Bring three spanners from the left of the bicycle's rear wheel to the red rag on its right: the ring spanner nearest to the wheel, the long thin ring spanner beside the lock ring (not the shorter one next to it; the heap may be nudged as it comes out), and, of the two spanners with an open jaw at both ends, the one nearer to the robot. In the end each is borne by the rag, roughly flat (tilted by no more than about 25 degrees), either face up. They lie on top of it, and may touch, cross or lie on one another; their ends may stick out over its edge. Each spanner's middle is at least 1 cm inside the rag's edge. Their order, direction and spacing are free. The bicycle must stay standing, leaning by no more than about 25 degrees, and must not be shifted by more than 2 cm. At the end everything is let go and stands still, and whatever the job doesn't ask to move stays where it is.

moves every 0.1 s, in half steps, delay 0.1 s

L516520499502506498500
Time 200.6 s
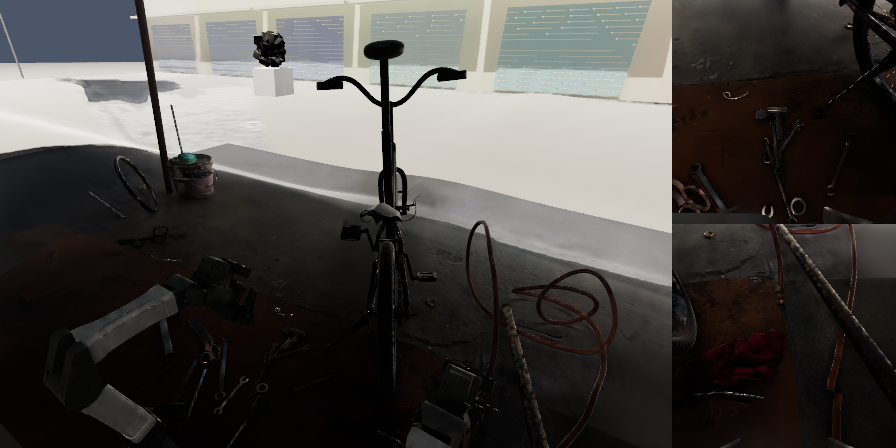C526 R561682367542570558581499442073 L432678453541565564584501445074

L530540497504512496500
L543574488500518498492
L543604476494522502492
L541600476494522502500
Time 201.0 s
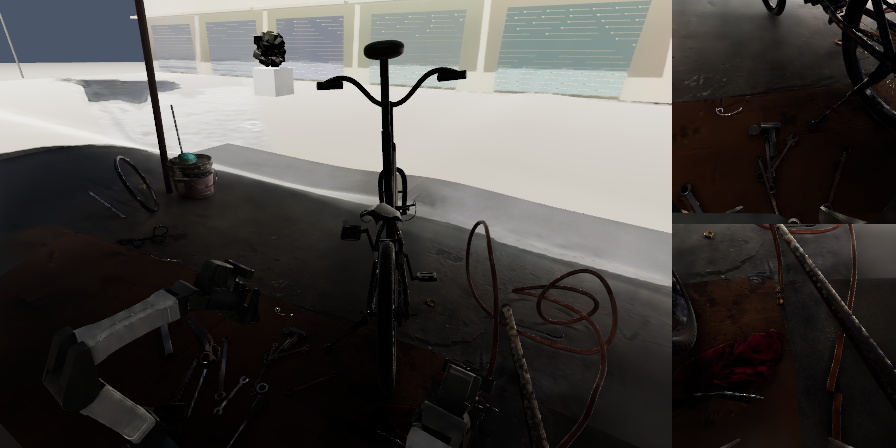C526 R561682367542570558581499442073 L439681455549558566580500440064

L541600476494524502496
L545604476494526502494
L547614474494526504500
L529600473490520508500
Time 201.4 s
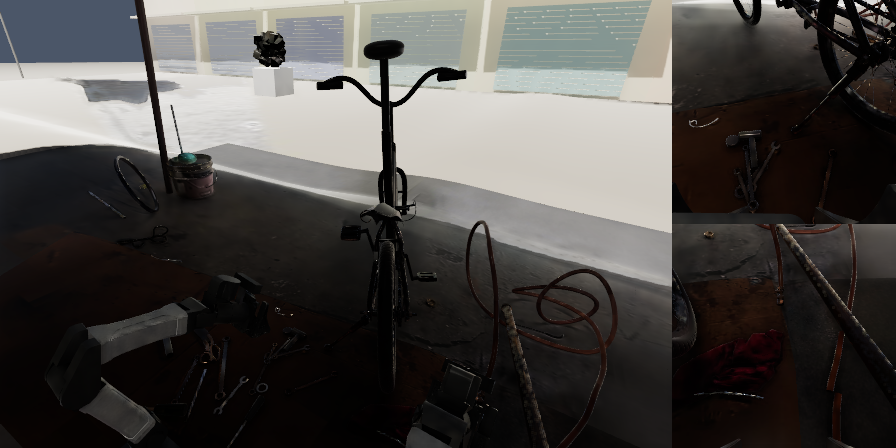C526 R561682367542570558581499442073 L446689455557552563574499433059

L529598471490520508494
L537596478496522504494
L545610474496526504500
L523604469490520510500
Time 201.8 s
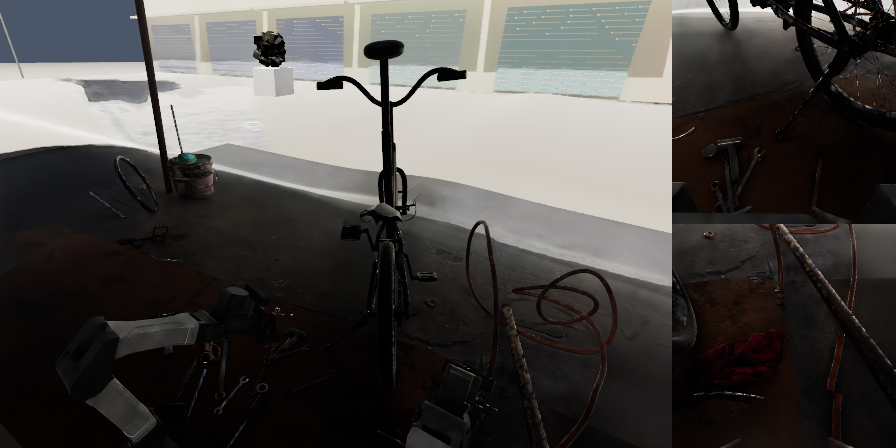C526 R561682367542570558581499442073 L454698455565549559567499426053

L521604467490520510494
L531596473496522504494
L541608472496524504500
L522602465492520510500
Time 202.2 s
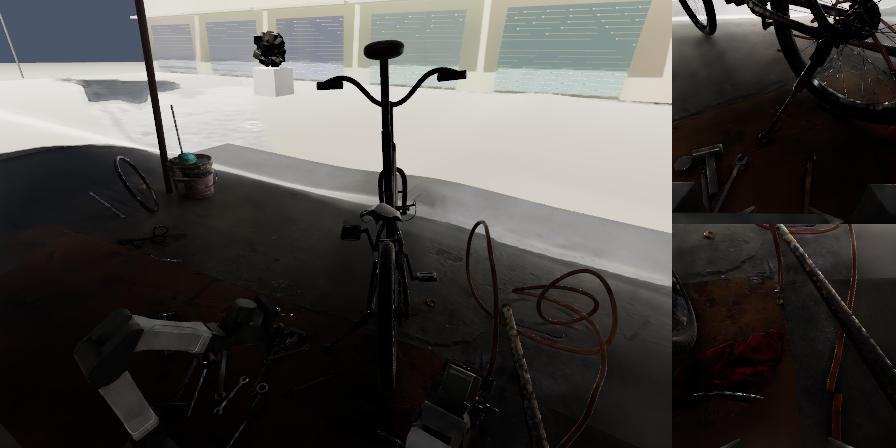C526 R561682367542570558581499442073 L461707455571545554560500420047

L518604463492520510495
L523600471496520504495
L527608469496522506500
L512606462489518512500
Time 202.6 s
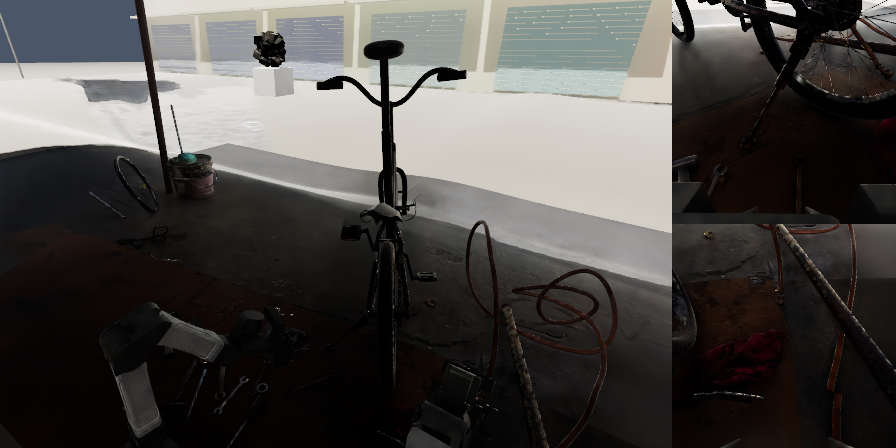C526 R561682367542570558581499442073 L468717455577542549553501415041

L502596464489514512500
L497580472494510508500
L493580472494508508500
L489582467491508512500
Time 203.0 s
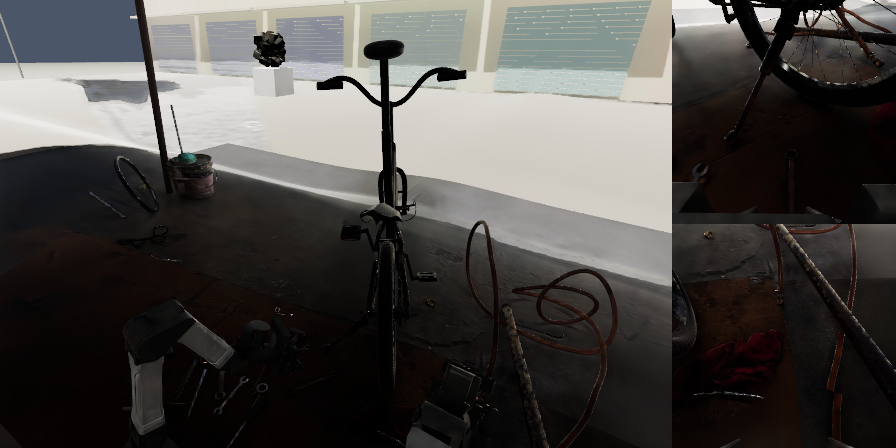C526 R561682367542570558581499442073 L471726454579541545549501413042

L487574467489506512500
L487564471492506510500
L487558473492506508500
L487560471492506510500
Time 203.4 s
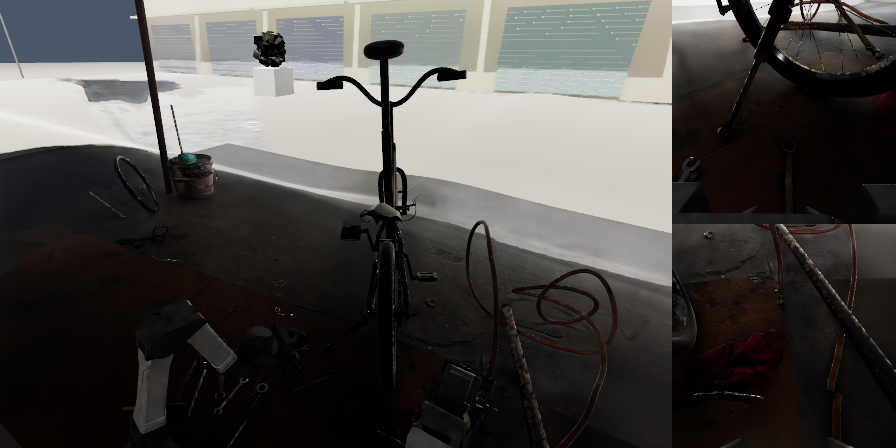C526 R561682367542570558581499442073 L472731454580542543547501412042

L485560471492506510500
L485560471492506510500
L485552471492504510500
L483548471492504510500
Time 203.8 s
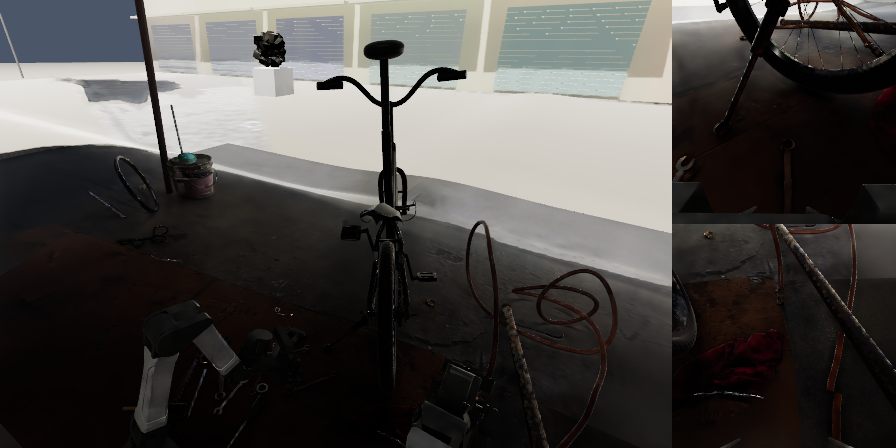C526 R561682367542570558581499442073 L473734454580542542547501411042

L483540473494504510500
L483540473492504510500
L483542473492504510500
L483542473492504510500
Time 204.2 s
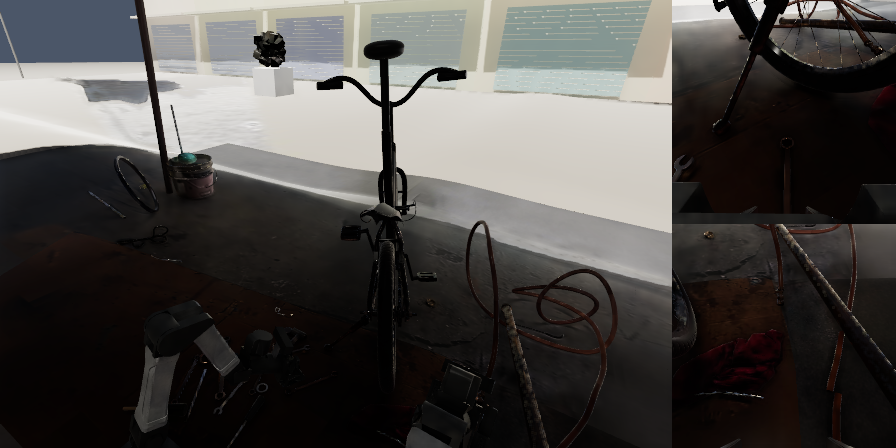C526 R561682367542570558581499442073 L473735453580542542546501411042

L485534477494504508500
L493518486
L498506494
hold
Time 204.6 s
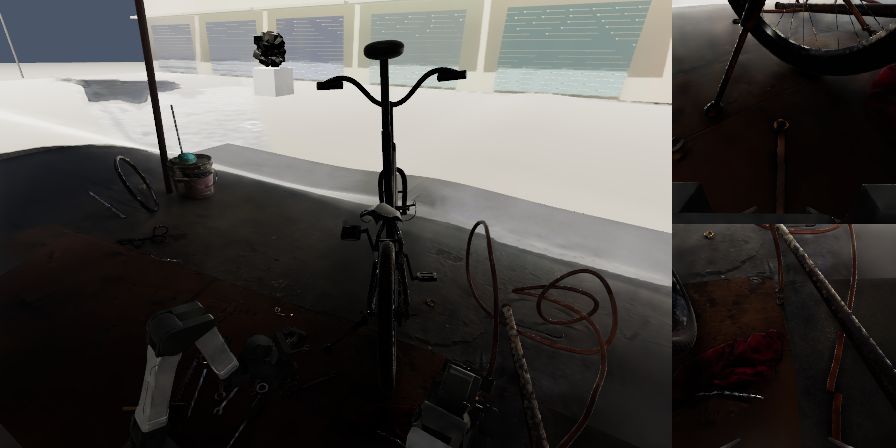C526 R561682367542570558581499442073 L470739450579546539545499411042

hold
hold
hold
hold
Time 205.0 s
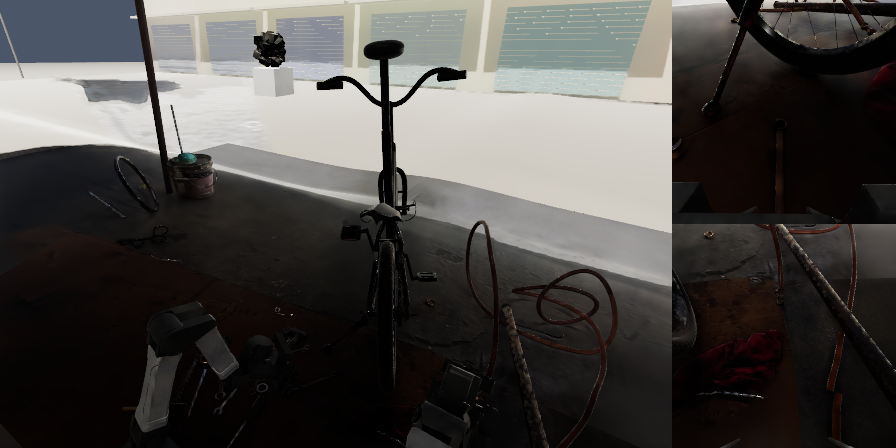C526 R561682367542570558581499442073 L470740450579547539544499410042

L498506502
L498512504
L498518504
L500500500
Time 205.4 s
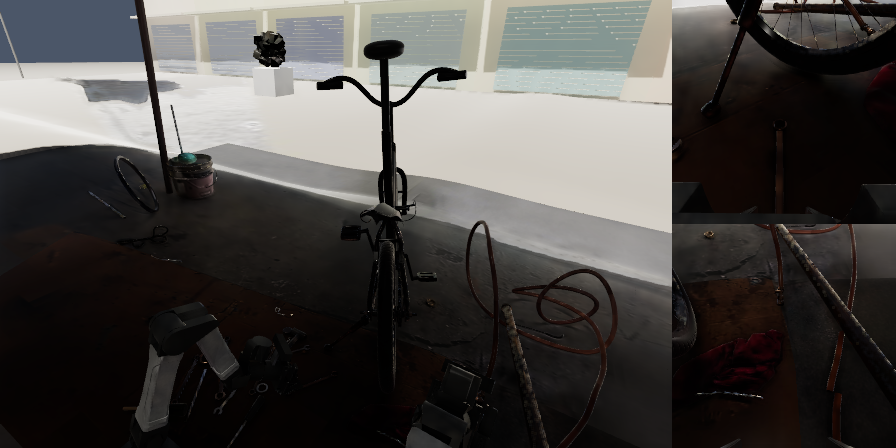C526 R561682367542570558581499442073 L471741450580546539544500410042

L500500500
L502496502
L502494502
L502494502
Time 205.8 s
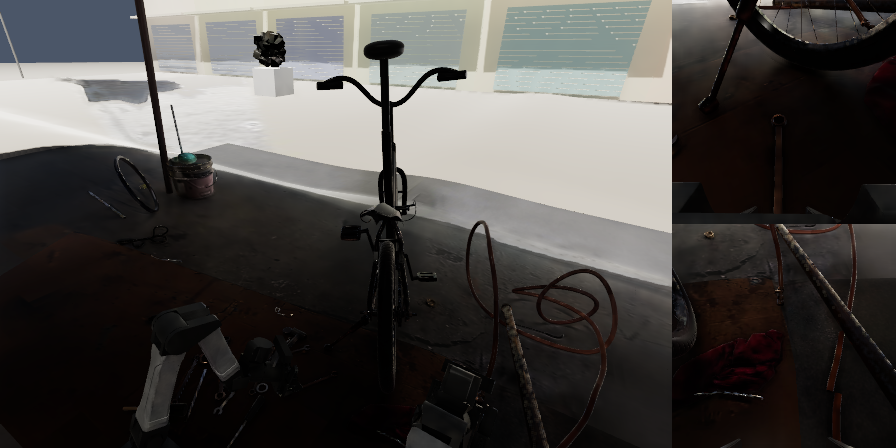C526 R561682367542570558581499442073 L471742450579547539544499410042

L500498506
L498504510
L495510512
L496510510
L498510508
L500508510
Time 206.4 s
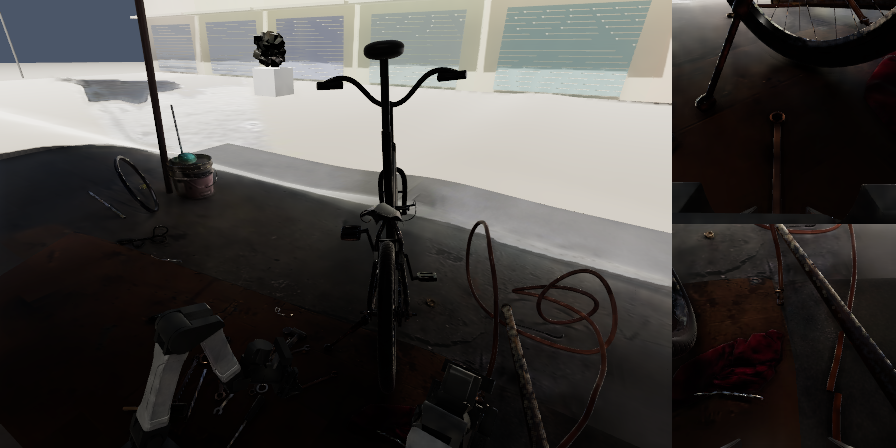C526 R561682367542570558581499442073 L471744449580547538543499410042

L498512508
L498514508
L498514510
L498516508
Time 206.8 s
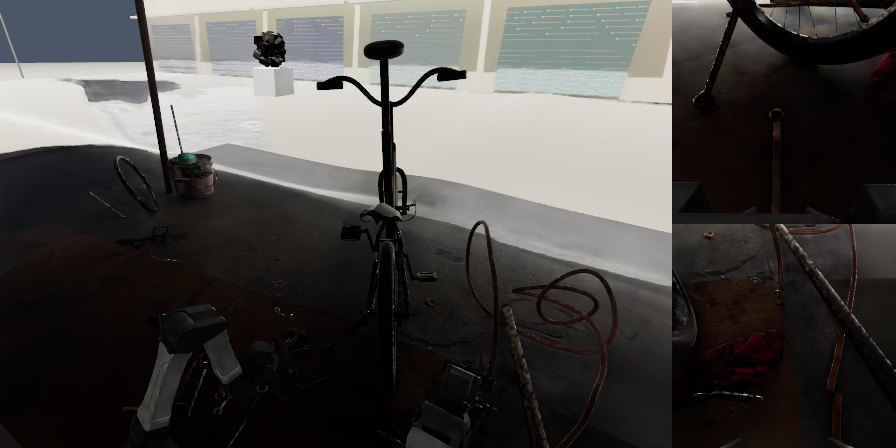C526 R561682367542570558581499442073 L471746450580547538543499410042

L498516508
L498514510
L500500500500500500500
L500500500
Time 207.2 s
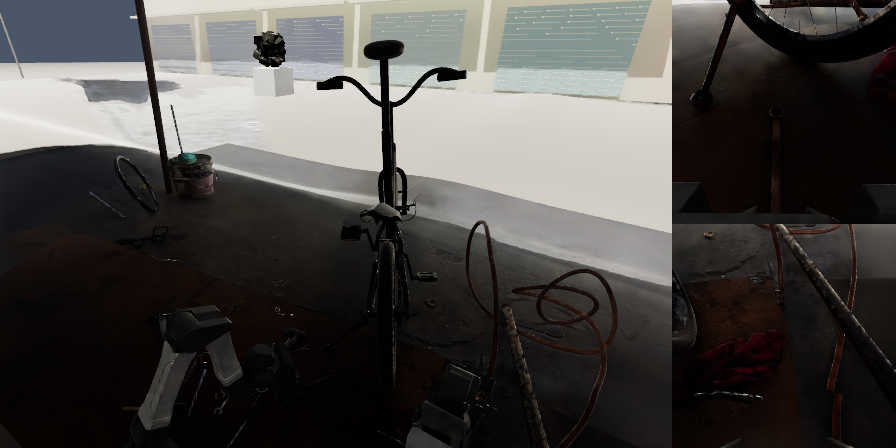C526 R561682367542570558581499442073 L471748450581545538543500410042

hold
L496500504
L496500506500498500460
L496500506500498500460
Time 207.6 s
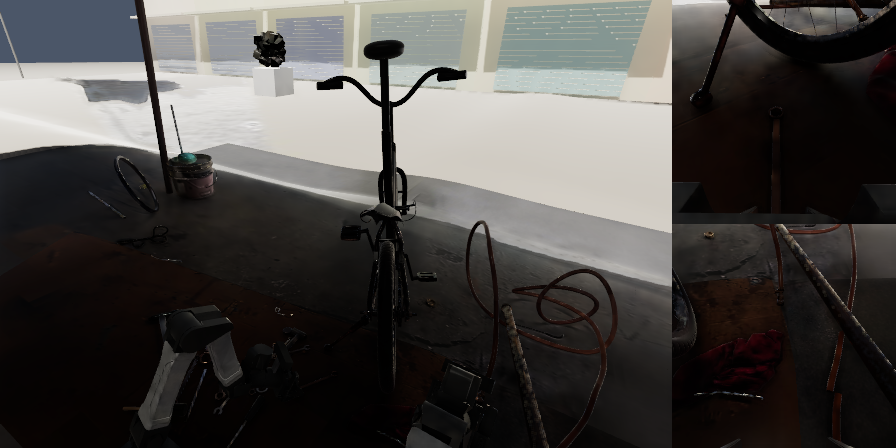C526 R561682367542570558581499442073 L471748449581545538542499409035

L496500506500498500473
L498500504500498500493
L498500502500498500494
L498500502500498500494
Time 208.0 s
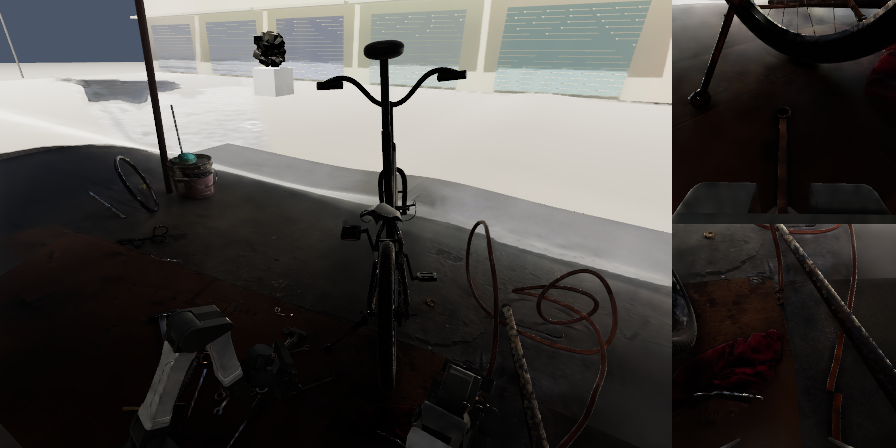C526 R561682367542570558581499442073 L472748449581545537542499409007

hold
L498452502500496502494
L498404502498494502494
L504404506502494498494
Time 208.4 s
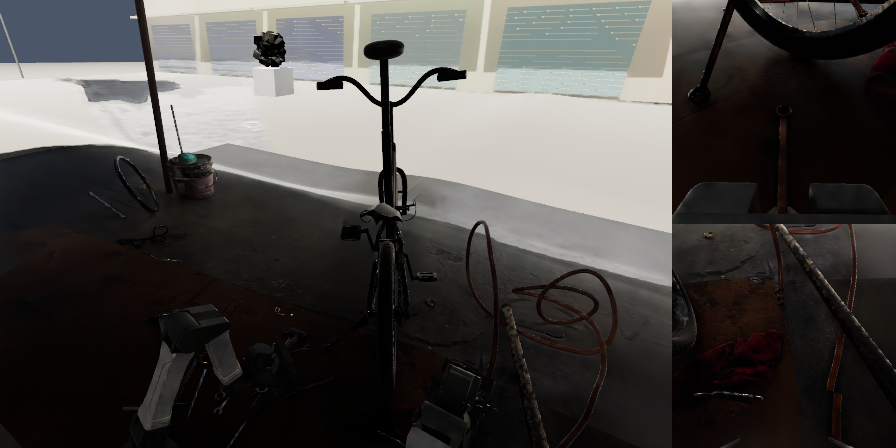C526 R561682367542570558581499442073 L470747448579550536543498410007

L519416521513496489494
L519450519511496488494
L515468513506498492494
L515468513504498492494
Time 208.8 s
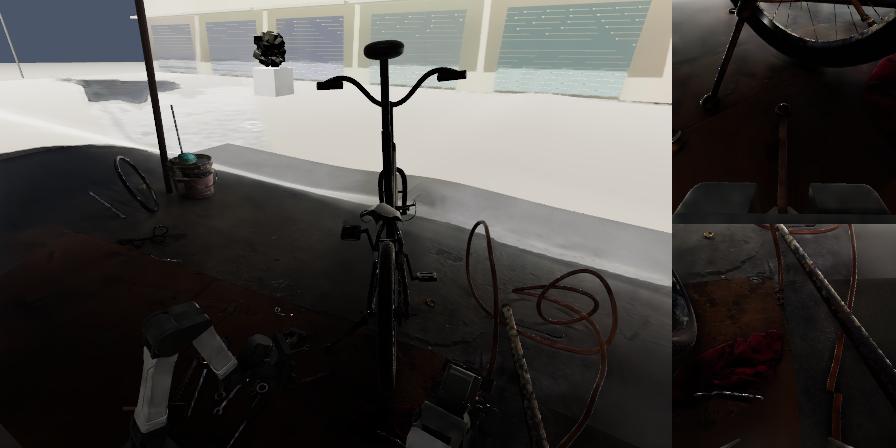C526 R561682367542570558581499442073 L469740449578550538545499410007

L517468513504498492494
L517468513506500492494
L517468513506500492494
L514474511504500492494
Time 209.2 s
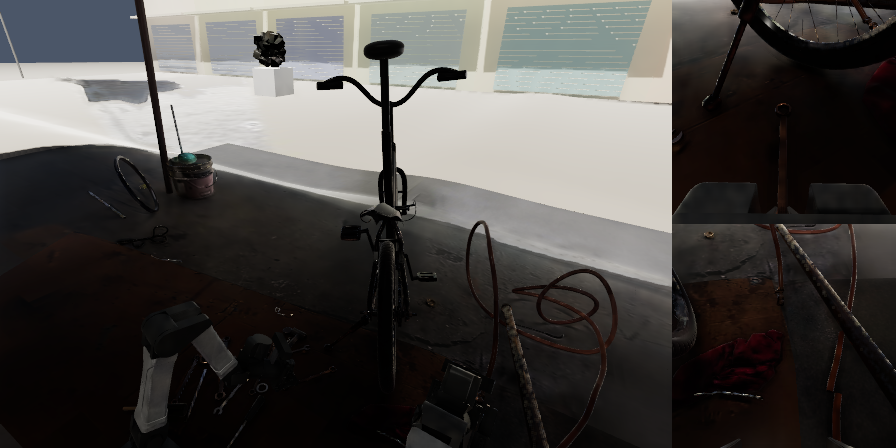C526 R561682367542570558581499442073 L469739449578550539545499411007

L510484506
L504494502
hold
hold
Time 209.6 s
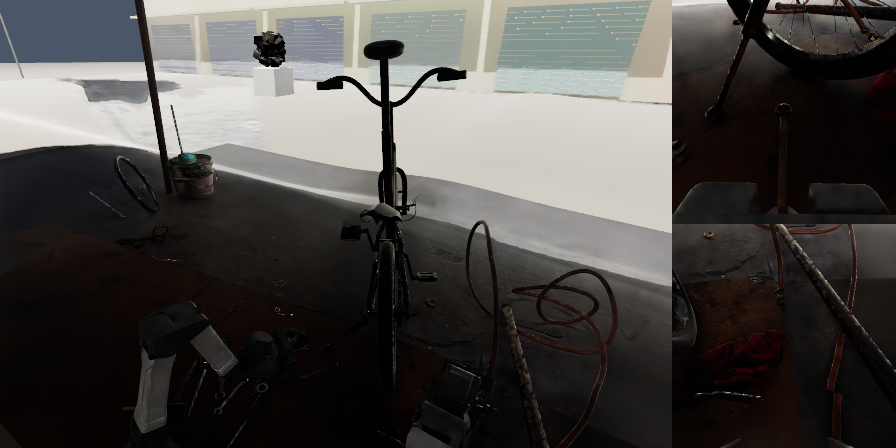C526 R561682367542570558581499442073 L471736450579547539545499411007

hold
hold
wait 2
L515498481
L528498459
